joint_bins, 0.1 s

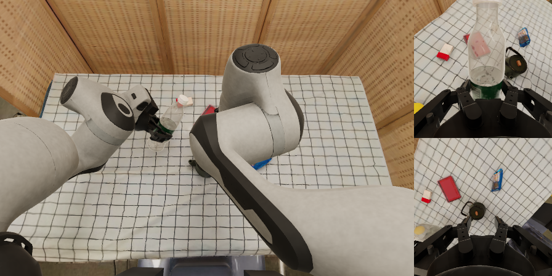R joints 5 -6 17 -131 2 125 28, 463 -59 258, 0 0 -100, -80 -61 0, 52. L joints 5 12 -8 -132 -49 142 48, 543 153 141, 12 -50 -86, -84 -51 18, 63. Camera 218 11 858, 38 -1 -92, 3 -100 2

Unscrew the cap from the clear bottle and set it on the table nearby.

130 129 131 132 128 126 133 156 136 127 128 123 112 119 155 189
